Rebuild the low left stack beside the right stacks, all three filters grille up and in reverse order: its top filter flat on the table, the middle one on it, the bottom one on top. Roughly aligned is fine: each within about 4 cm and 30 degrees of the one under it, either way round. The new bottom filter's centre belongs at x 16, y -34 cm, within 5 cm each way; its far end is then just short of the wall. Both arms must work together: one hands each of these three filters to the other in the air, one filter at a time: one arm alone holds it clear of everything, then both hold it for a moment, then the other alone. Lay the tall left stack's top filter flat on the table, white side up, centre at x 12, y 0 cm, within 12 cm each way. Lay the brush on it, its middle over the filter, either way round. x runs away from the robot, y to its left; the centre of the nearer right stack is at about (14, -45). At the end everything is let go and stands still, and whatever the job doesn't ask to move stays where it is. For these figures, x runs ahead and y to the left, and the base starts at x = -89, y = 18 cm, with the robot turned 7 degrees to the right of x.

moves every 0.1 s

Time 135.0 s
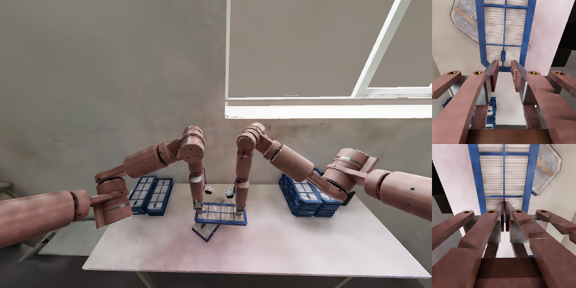C532 R520642340500600500506500600002e578579319 L480635341499600500503500400021e425577321 E500532

R514501503500515500499 L472488507501482500500e485513501
R521501503500522501499 L466497510501473500500e482522499
R529502505500530500499 L463502510500469499500
R535503507500536500499 L458502512500467500500
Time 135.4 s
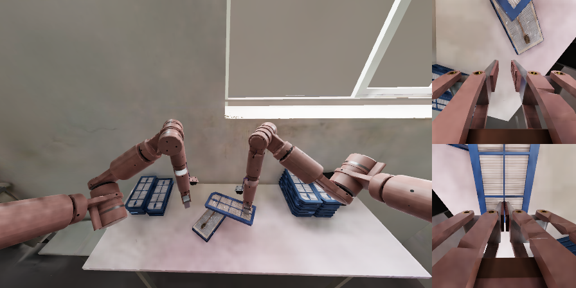C532 R531642342499600500545500589002e586584320 L465633345499600500544501410022e417583322 E500532

R537503508500538500499 L457502512500466500500
R538502508500539500499 L457502512500465499500
R538502507500539500499 L457503513500466499500
R539503507500539500499 L457503513500466500500
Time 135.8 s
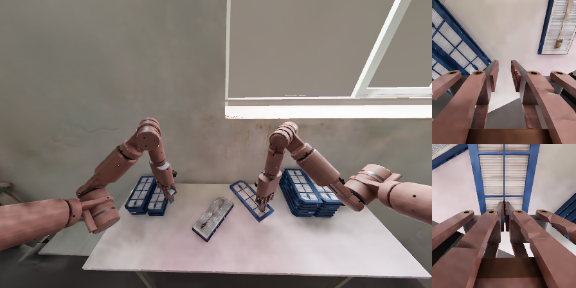C532 R545643345500600500585500553002e596590319 L448633350500600500580501440022e408589321 E500532

R538508509500536500499 L457502512500466500500
R538512511500533500499 L458502512500466500500e472504500
R531517511500524500499 L465504510499472500500e473501501
R525521512500515500499 L470505508500478500500
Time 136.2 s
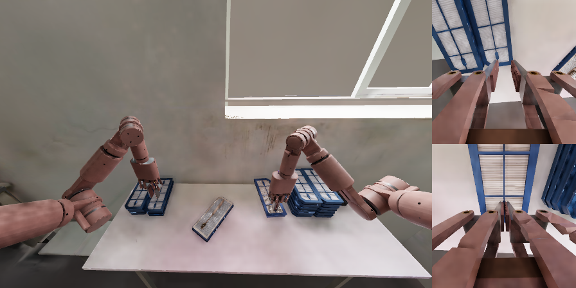C532 R562649350500600500600500505002e606596317 L429635356499600500600501491022e396592321 E500532

R517516508500508500499 L481516505500485500500
R510510504500504500498 L490526502500493500500
R504505502 L495522500
L499515499e490503498
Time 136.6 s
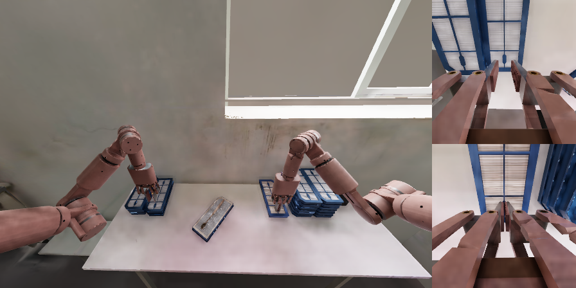C532 R566652352500600500600500499002e609598315 L426643357500600500600500501022e392597318 E500532

L500507499e492499501
L498502500
hold
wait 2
R500503500 L500505499
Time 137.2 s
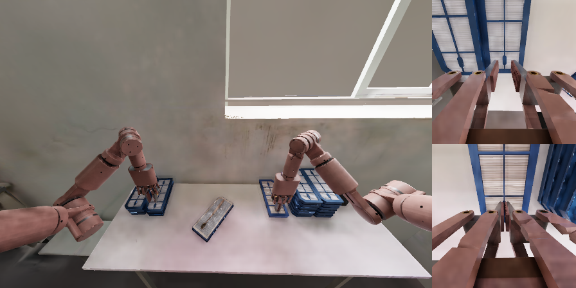C532 R566653352500600500600500499002e609599315 L425644357500600500600500502022e390597318 E500532

R499507500 L500510500
R500510500499500500498 L499517500
R500511499 L499522500
R500508499 L499516499
